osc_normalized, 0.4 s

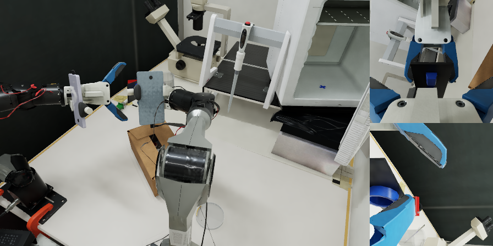R 362 66 268, 22 92 -32, 43 21 88, 67. L 324 77 284, 71 -68 -19, -44 -21 -87, 54. Camera -208 -416 820, 63 35 -69, 48 -88 -1

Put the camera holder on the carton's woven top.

[0.006, 0.024, -0.006, 0.001, -0.001, 0.007, 0.19, 0.000, 0.000, 0.000, 0.000, 0.000, 0.000, 0.42]
